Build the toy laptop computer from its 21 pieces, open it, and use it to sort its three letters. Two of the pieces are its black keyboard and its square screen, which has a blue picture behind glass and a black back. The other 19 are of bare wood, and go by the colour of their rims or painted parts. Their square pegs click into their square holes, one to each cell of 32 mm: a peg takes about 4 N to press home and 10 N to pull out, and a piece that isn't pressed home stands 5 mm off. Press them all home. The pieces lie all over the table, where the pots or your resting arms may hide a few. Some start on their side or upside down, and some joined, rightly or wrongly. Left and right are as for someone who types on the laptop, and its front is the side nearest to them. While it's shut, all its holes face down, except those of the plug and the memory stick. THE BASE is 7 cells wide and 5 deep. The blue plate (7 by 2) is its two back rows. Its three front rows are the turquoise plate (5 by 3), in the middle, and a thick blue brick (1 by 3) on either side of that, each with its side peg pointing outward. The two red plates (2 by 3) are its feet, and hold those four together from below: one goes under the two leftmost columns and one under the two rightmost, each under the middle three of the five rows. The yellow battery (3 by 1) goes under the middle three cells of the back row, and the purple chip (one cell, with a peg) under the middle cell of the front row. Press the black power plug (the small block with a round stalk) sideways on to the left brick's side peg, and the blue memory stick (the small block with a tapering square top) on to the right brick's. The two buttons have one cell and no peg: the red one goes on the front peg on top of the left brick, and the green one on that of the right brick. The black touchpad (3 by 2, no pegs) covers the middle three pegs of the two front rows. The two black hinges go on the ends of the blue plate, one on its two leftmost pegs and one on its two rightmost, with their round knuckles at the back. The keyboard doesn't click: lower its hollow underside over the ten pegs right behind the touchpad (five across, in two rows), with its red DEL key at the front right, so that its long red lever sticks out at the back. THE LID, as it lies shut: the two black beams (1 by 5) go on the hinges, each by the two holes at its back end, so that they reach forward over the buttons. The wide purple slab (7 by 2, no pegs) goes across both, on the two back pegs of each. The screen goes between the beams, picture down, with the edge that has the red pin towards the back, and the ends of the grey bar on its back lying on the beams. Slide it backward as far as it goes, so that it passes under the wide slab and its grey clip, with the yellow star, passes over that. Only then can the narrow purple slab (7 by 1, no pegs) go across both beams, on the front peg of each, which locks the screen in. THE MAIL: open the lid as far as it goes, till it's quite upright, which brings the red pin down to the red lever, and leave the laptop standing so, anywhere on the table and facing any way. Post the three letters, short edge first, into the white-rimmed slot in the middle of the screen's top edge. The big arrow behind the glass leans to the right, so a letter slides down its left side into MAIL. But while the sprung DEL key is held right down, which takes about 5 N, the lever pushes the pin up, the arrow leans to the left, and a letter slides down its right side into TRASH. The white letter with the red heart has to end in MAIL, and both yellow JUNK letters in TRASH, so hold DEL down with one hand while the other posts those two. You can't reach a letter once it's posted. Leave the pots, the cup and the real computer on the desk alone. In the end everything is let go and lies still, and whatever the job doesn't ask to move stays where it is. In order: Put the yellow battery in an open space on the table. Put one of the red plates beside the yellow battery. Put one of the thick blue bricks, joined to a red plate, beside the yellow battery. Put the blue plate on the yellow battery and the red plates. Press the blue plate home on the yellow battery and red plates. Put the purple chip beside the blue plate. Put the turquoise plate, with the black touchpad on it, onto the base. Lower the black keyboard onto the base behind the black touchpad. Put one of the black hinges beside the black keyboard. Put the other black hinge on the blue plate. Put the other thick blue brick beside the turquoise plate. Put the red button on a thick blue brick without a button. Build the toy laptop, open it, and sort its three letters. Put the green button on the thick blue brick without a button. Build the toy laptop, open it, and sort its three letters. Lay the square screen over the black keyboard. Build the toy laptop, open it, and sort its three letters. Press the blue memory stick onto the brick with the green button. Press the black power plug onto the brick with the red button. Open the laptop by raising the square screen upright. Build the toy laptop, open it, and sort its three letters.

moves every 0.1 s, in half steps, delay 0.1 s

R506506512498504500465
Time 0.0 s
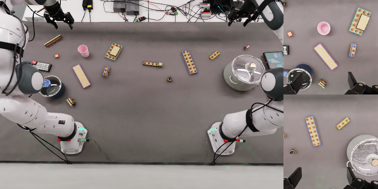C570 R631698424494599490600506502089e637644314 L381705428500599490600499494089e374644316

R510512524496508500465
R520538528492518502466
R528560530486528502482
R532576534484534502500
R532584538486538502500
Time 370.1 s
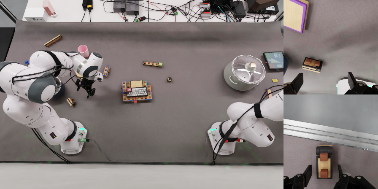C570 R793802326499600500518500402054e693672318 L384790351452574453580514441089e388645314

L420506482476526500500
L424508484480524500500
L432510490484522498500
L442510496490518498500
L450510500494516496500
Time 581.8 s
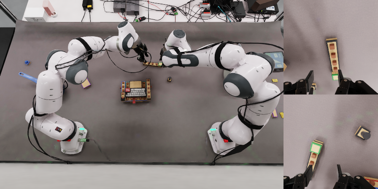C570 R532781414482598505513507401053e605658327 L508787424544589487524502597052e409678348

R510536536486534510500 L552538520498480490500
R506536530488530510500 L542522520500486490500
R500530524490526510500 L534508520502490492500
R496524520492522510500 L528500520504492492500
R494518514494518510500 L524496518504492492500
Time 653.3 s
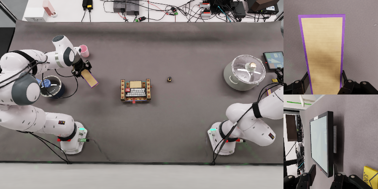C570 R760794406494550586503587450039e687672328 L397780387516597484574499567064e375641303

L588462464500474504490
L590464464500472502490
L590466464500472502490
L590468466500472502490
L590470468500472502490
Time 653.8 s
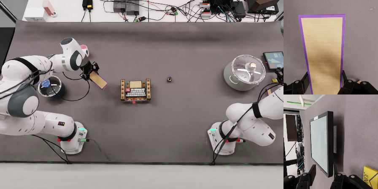C570 R760794406494550586503587450039e687672328 L414775379518597486563500577064e377640296

L592472470502472502490
L594474472502472502490
L568480482502480502490
L568482482502480502490
L572482480502478500490
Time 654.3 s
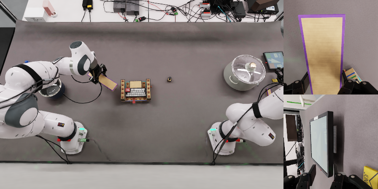C570 R760794406494550586503587450039e687672328 L429772373519597487553501585064e379640291

L586482476502474500490
L572484480502480500490
L574484478502480500490
L578484476502478500490
L588484474502474500490
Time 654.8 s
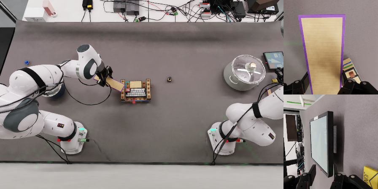C570 R760794406494550586503587450039e687672328 L441771369521597489542501591064e380640289

L576484478500478500490
L580486476500478500490
L586488476498478498490
L598488474498476498490
L588490480498480498490
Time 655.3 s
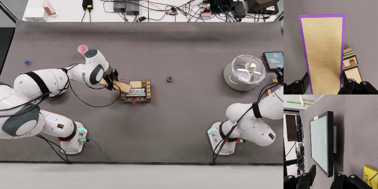C570 R760794406494550586503587450039e687672328 L453771362521597492530501595064e382640287

L592498476496478498490
L596508474492476498490
L606518468490474498490
L596518474490480496490
L596528472490480496490
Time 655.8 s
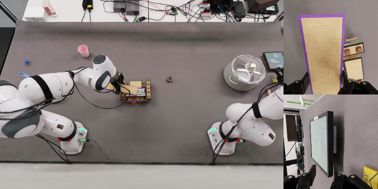C570 R760794406494550586503587450039e687672328 L465772355522597494518502598064e384640288

L590532474490478498490
L588534474490476498490
L580530476490480500490
L576528486494484498490
L568522494498486498490
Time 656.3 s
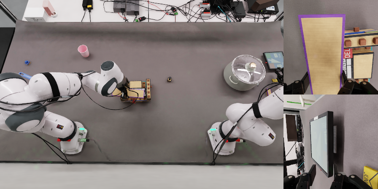C570 R760794406494550586503587450039e687672328 L474778350522597494505505600064e388641295

L564520500500486498490
L560516498500488498490
L554510498498492498490
L552506504500494496490
L550502510502496494490
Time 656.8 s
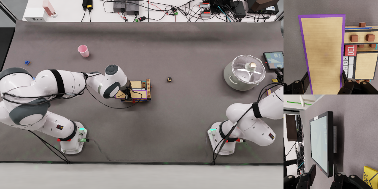C570 R760794406494550586503587450039e687672328 L478781349522597497499503600064e390642299

L550500514504496494490
L548498514504496494490
L546498512502496494490
L542498508
L538498504
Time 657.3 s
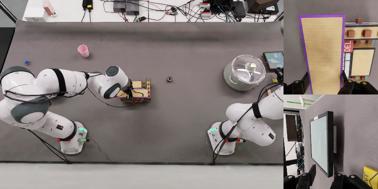C570 R760794406494550586503587450039e687672328 L480781351525597501498500600064e391642301

L536500502
L536500502
L536500502
L536500502
L536500502
L536500502
L534500500
L526500500
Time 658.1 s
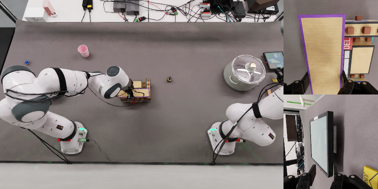C570 R760794406494550586503587450039e687672328 L483781352525597501497500600064e391643303

L514502500
L504500500
hold
L494496502
L494496502
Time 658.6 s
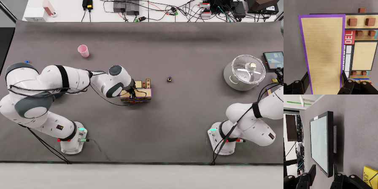C570 R760794406494550586503587450039e687672328 L486781351526596500497501600064e393644305

L494496502
L494496502
L494496502
L494496502
L494496502
L494496502
L492498502504500500490
L492500502506500500490
L492502500
L490506498
L488508496
L488510496
L488510494
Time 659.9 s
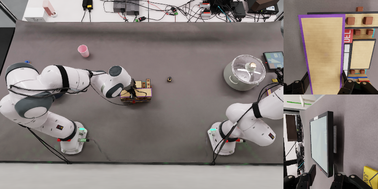C570 R760794406494550586503587450039e687672328 L486781352527596501497499600064e393644305

L488512494
L490514494
L490514496
L492514496
L492516496
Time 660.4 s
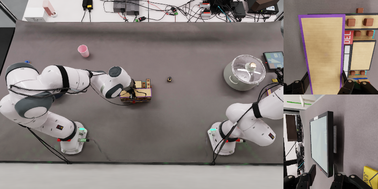C570 R760794406494550586503587450039e687672328 L485782352527596502497499600064e393644306

L494516496
L492518496
L492518496
L492518498
L492516498
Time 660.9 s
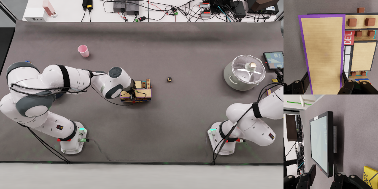C570 R760794406494550586503587450039e687672328 L486783352527596502497499600064e393644307

L492516498
L492516500
L490516500
L490518500
L490518500
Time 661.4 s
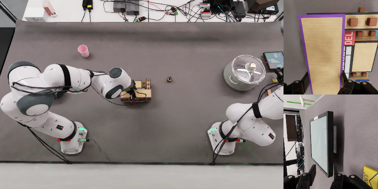C570 R760794406494550586503587450039e687672328 L486784352527596502497499600064e394644308

L492518498
L492518498
L492514498
L494512500
L494510500
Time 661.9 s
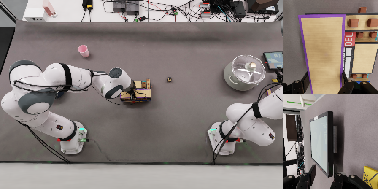C570 R760794406494550586503587450039e687672328 L485785352527596502497499600064e394645309

L494510500
L494510498
L494510498
L496508496
L496508496
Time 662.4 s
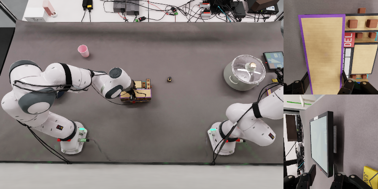C570 R760794406494550586503587450039e687672328 L485785352526596502497499600064e394645309

L496508496
L496508496
L496508496
L496508496
L496508496
L496506496
L496504498
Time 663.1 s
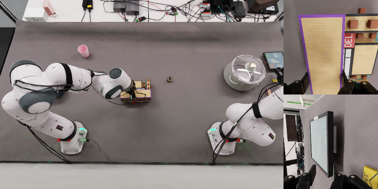C570 R760794406494550586503587450039e687672328 L485786352527596502497499600064e394645310

L498502498
L498500498
L496500498
L496498498
L496498498
L496498498
L496498498
L496498498
L496498498
L490524484492500504490
L482550470486500506490
L480558466484500506490
L482576470486500506490
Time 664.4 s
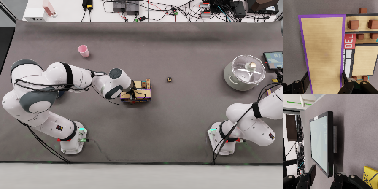C570 R760794406494550586503587450039e687672328 L485787352527596502497499600064e395645311

L484598472486500506490
L490596484492500504490
L496586496498500500490
L496576496
L500500500500500500490
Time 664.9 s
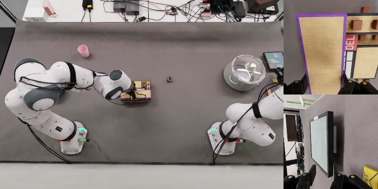C570 R760794406494550586503587450039e687672328 L485790352527596503497498600065e396647313

hold
L496504492
L496504492
R508512508 L496504492498500500514
R514522518500498498500 L496504492498500500511
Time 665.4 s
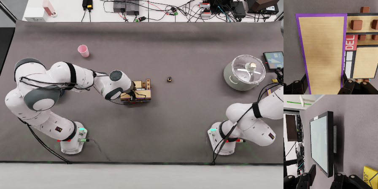C570 R760794406494550586503587450039e687672328 L485790352527596504496497600065e397646312

R518530526 L496480500502500498511
R520534532 L498460506506500496506
R516534528 L498454510508500496500
R514530526 L492442512508502498500
R512524524 L484440512508502500500
